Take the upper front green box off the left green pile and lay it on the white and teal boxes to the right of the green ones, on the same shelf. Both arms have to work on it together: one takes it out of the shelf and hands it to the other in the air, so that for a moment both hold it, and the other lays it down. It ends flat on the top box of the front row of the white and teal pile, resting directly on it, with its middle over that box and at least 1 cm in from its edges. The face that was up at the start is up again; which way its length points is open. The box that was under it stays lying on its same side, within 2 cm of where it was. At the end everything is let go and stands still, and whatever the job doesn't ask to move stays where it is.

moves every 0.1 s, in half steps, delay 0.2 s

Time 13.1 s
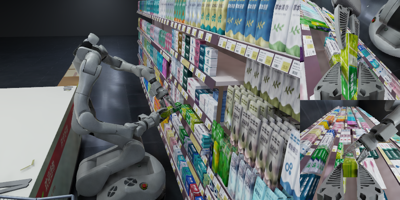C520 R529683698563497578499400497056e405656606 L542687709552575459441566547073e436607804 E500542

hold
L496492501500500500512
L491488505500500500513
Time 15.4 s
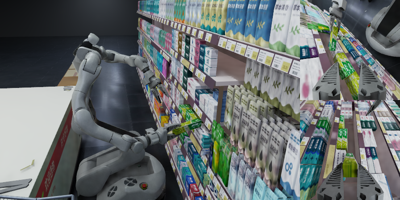C520 R555687635585497553496400500055e412652595 L529669719551575458441566547084e419594811 E500542

R579494514 Le490526496
R564490520 Le490530496
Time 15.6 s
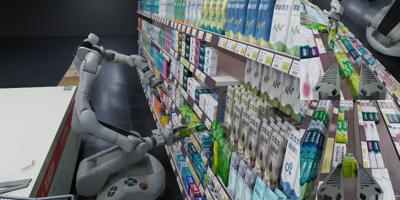C520 R562688635586497552496400500055e417653596 L529668719552575458441566547084e419594811 E500542

R541494521 L491512495
R529496519
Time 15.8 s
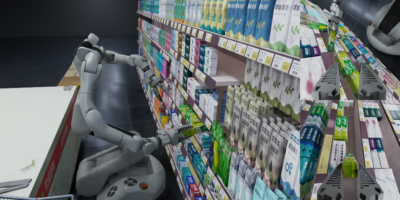C520 R568688636586496552495400500055e423654598 L529669719551575458441566547084e418596811 E500542

R514500514 L504496503
R505500509 L504496503e494516497
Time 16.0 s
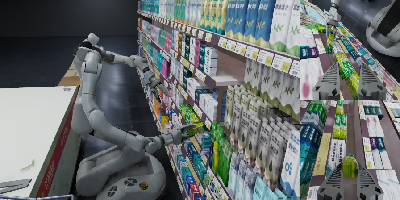C520 R571687637586496552495400500055e426654599 L529669719551575458441566547084e418597811 E500542

R501500506
R501500506 L496504497
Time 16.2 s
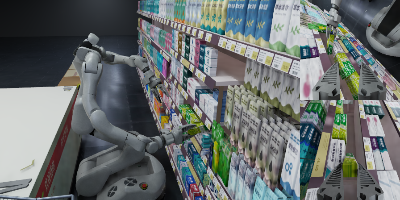C520 R571687638585496552495400500055e427654599 L529668719552575458442566547084e418598811 E500542

R501500506
R501500506
